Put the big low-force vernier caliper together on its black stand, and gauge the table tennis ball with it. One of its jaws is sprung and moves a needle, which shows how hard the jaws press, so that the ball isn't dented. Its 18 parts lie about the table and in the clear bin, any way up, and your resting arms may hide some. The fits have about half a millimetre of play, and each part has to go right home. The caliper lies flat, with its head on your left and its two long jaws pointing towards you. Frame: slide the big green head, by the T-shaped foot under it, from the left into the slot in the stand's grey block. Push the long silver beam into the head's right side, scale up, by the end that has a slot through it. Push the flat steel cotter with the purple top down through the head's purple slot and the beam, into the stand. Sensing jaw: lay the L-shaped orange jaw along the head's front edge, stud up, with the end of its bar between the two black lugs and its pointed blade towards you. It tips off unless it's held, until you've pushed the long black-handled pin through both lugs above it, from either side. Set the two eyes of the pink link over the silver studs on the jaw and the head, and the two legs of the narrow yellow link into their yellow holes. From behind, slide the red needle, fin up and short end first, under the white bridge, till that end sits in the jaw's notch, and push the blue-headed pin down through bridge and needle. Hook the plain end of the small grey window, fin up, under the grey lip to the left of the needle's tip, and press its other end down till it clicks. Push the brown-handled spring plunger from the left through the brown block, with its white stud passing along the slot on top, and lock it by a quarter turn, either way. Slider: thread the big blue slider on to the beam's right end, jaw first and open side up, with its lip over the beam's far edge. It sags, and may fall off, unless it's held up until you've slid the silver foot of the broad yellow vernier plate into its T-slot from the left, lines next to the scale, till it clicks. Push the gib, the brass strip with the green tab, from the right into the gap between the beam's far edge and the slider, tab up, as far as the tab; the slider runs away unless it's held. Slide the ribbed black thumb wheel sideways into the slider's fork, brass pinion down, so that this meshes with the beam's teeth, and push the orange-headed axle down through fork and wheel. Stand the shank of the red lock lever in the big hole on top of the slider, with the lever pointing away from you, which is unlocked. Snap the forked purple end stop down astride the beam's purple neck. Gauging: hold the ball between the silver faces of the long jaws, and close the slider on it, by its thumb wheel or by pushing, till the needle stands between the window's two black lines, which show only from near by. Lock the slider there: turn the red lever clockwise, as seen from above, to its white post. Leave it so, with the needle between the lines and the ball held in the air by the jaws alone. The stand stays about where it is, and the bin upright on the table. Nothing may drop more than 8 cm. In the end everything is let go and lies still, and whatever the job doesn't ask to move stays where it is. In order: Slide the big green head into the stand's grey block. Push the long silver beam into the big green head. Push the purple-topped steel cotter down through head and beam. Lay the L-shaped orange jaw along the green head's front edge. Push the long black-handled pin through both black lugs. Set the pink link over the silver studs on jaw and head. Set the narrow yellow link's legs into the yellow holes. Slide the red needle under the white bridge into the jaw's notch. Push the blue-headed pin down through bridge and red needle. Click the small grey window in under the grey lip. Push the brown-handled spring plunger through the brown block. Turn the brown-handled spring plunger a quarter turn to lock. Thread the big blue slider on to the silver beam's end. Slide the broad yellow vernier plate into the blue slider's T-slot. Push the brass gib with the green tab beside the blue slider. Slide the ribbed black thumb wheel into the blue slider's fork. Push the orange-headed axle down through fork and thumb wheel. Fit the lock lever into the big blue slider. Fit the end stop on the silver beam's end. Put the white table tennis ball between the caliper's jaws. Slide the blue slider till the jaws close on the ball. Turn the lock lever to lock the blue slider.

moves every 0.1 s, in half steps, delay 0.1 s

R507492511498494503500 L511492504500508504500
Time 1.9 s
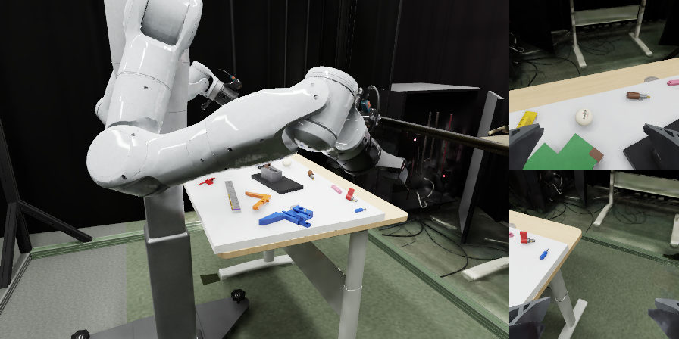C519 R561552402558559556570500428080e451537378 L501550565582556506507500400079e388539518

R513482524496490507500 L524482507498514511500
R531462549490478513500 L548460517498528520500
R543450568486468520500e620430421 L567446524495542527500
R552438576483464520500e648398421 L578434537498548531500
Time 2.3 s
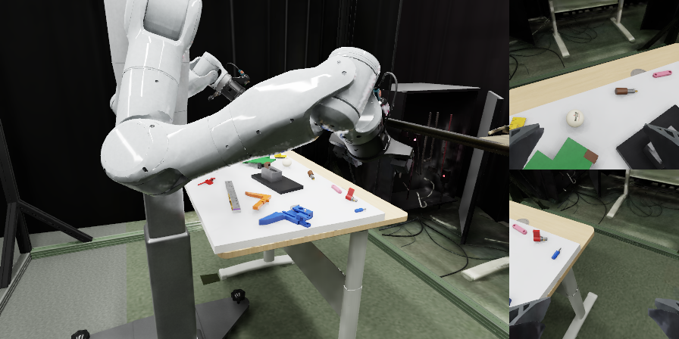C519 R564548409546565560577504436080e462531372 L507545565576564491491497400079e394533538

R552440576479462523500 L579440540498552543500e594234743
R552436576479462523500 L573436553502550543500e640284663
R555430575481464519500 L558436570502544543500e667350591
R545430573484466519500e637394547 L543430568500544542500e669382553
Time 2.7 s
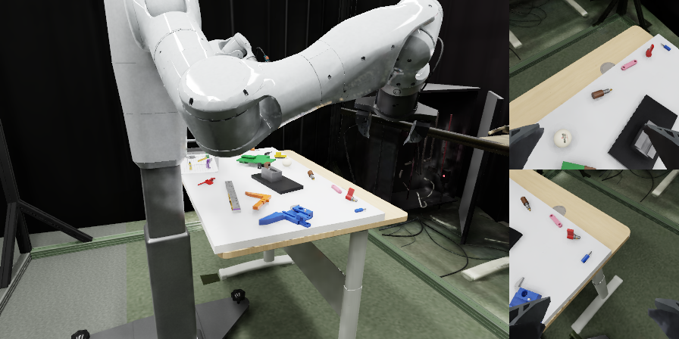C519 R574536427514579559591514461080e495507364 L522536566554577465459488410079e411503575

R536430575484466519500e625372556 L533418566500546542500e667362537
R516430575480466514500e598358550 L510414557511546539500e633334527
R495428574476464509500e580352550 L489412554525546536500e598308515
R468434569473464498500e552376538 L454414554540546531500e548304506
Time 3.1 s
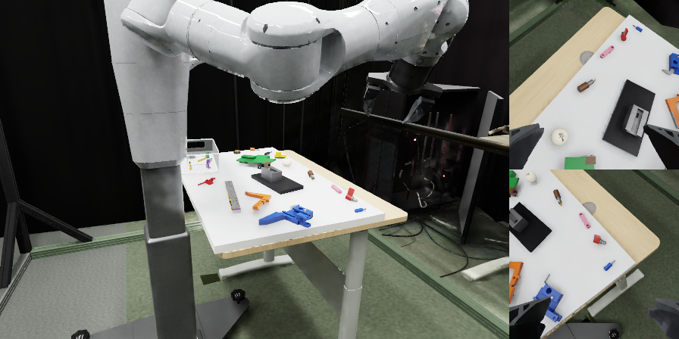C519 R575527442493584553595521479080e512489372 L527529568532583454441480422079e429487580

R448440567471466490500e530402527 L424414552549546527500e507308497
R430450563477470484500 L388418547557546522500e462316489
R415464561482472487500 L362422539560548520500e429328478
R406470560481472489500 L345430526560550520500e405344468
